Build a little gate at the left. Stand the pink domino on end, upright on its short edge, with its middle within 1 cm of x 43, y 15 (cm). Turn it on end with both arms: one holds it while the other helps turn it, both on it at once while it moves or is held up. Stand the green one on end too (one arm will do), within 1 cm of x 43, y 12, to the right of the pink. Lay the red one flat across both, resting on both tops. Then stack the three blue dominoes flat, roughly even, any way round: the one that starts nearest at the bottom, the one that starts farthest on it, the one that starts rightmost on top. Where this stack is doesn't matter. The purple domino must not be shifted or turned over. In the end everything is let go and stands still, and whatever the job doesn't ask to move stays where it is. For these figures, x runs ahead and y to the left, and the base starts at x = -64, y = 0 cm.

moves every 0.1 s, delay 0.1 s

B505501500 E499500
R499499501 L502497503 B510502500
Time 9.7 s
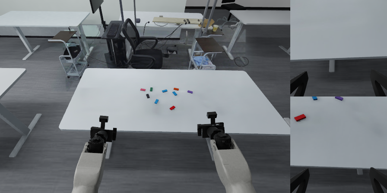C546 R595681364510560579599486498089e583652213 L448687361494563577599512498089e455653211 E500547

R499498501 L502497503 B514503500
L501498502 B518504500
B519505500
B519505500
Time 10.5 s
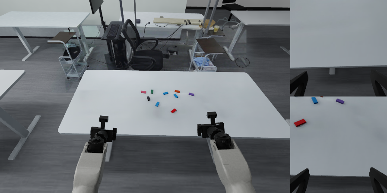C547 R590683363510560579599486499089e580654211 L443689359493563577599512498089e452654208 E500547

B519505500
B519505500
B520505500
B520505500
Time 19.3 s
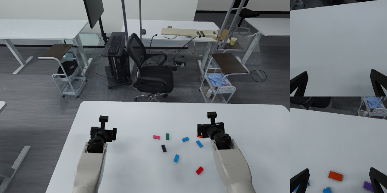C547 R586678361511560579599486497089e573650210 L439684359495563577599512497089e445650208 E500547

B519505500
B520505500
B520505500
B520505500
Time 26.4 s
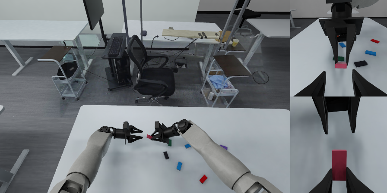C547 R513703353418558501506506600020e600642256 L501696355600509500500500400038e445643257 E500547

R498499498 L501501499e496498502
R498498498
R499498499 L496499502
hold
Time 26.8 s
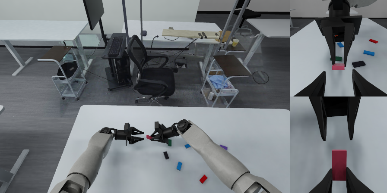C547 R513703352418558500505507600020e600643256 L503697353600509499499499400038e445643257 E500547

hold
hold
hold
hold
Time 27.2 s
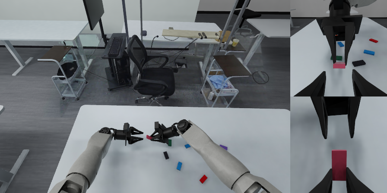C547 R513703352418558500505507600020e600643256 L502697353600509499499499400038e445643257 E500547

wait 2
L505502499500501499500
L510503500499502499500
L517506499497503500500
L525505500497504500500
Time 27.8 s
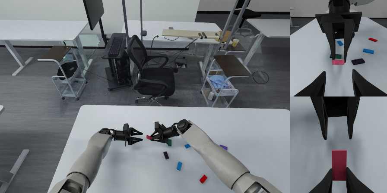C547 R513703352418558500505507600020e600643256 L503700353600509498499497400038e446643259 E500547

L522502501498503499500
L515499502
L506500501500501500477e499497505
L501501500500501500477e496497503
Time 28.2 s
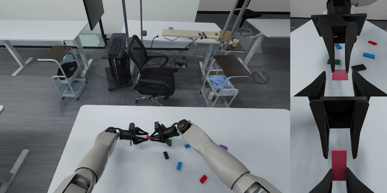C547 R513703352418558500505507600020e600643256 L510700353600507494494496400027e450642262 E500547

L498500501500500500487
L498500500500500501495
L499501500500500501495
L498502500499500501495
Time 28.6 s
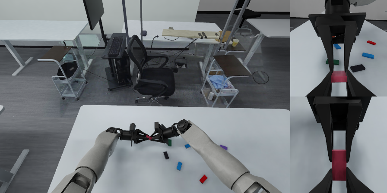C547 R513703352418558500505507600020e599643256 L510700353600508494494496400020e449642262 E500547

R500501500500500502500 L499500500500500503505
R500500500500500505500 L500501499500500505500
R499501500500500514500 L499500500500500515500
R499504497500500522500 L501498501500500522500
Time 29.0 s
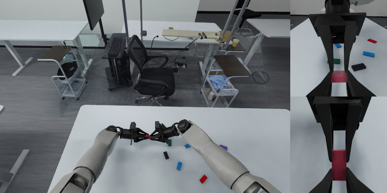C547 R513702354414550501504506600020e597643257 L511699354598516494495496400020e445642260 E500547

R497505495499500526500 L498500498500500526500
R494507494499499526500 L497498498501500526500
R494506496499499521500 L497498499501500521500
R495505497499499515500 L498497501501500515500
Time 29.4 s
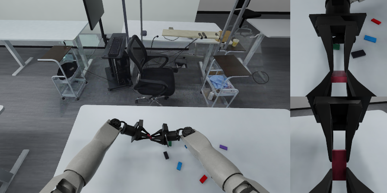C547 R512704352401516501503508600020e589644258 L512700352586550493496493400020e436641257 E500547

R496502499500499508500 L500497501501500508500
R498498501501499504500 L501497502501500505500
R500500500500500501518 L501497503
R500500499500499500518 L502499501
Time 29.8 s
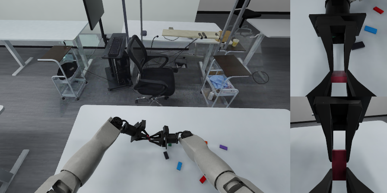C547 R511704352400509501501508600022e583644260 L511700352583556493497493400020e433640256 E500547

R501501499500499500513 L502499500
L502499499
hold
hold
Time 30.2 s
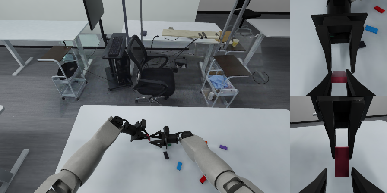C547 R511704351400509500500509600036e583644260 L510700353582557494497493400020e433640257 E500547

hold
R504500501
R507500500
R515499500 L501501500
R522498500
R527500500500499497500 L501506501501500505500
